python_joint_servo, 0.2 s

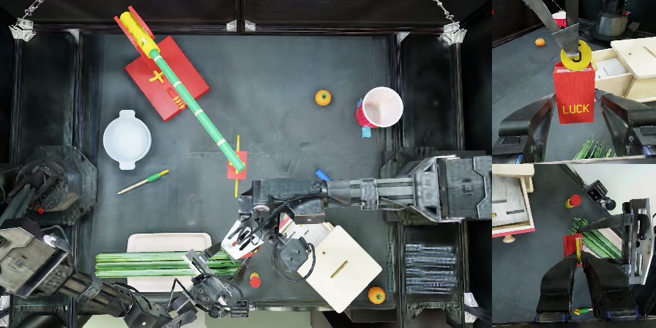R joints 2 15 -8 30 80 -136, -124 -23 202, -49 3 -87, -60 71 36, 3. L joints -43 26 12 81 73 -126, -147 1 147, 62 -73 -29, -77 -64 -1, 49. Camera -6 4 1005, 6 -2 -100, 0 -100 2
right.servo_j([0.037, 0.270, -0.140, 0.520, 1.391, -2.371])
right.gripper.move(0.003)
left.servo_j([-0.743, 0.452, 0.211, 1.412, 1.279, -2.207])
left.gripper.move(0.049)

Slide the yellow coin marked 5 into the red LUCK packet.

right.servo_j([0.034, 0.261, -0.147, 0.520, 1.391, -2.363])
right.gripper.move(0.000)
left.servo_j([-0.746, 0.450, 0.215, 1.411, 1.275, -2.209])
left.gripper.move(0.006)
